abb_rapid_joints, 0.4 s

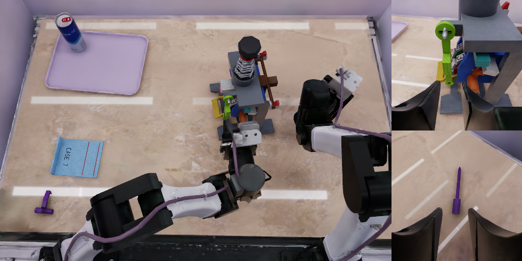R joints 6 111 49 35 48 21, 452 -376 53, 66 -68 -32, -72 -70 -1, 36. L joints -70 127 72 56 -77 1, 329 -79 130, 99 16 -1, 16 -99 1, 27. Camera 1 -10 907, 37 3 -93, 2 -100 -2
T_ROB_R: MoveAbsJ [6.2,110.8,49.5,34.7,47.6,21.2], vmax, fine, tool0;
T_ROB_R: g_MoveTo 36.1;
T_ROB_L: MoveAbsJ [-69.6,126.9,72.3,56.1,-77.2,1.4], vmax, fine, tool0;
T_ROB_L: g_MoveTo 27.4;

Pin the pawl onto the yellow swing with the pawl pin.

T_ROB_R: g_MoveTo 35.6;
T_ROB_L: MoveAbsJ [-70.0,125.7,70.7,57.2,-77.0,2.7], vmax, fine, tool0;
T_ROB_L: g_MoveTo 27.5;
